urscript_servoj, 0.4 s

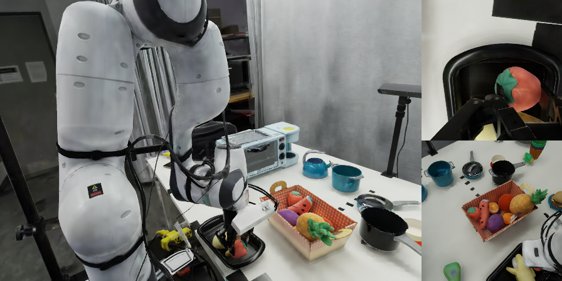R joints 4 15 3 -164 -26 179 -60, 315 80 50, -2 0 -100, -100 -7 2, 43. Camera 34 -410 614, 41 85 -33, 87 -47 -13
servoj([0.0645, 0.2643, 0.0565, -2.8605, -0.4612, 3.1218, -1.0502])
rq_move(130)

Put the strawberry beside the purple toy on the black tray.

servoj([0.1295, 0.3322, -0.0105, -2.8115, -0.4760, 3.1669, -1.0339])
rq_move(245)
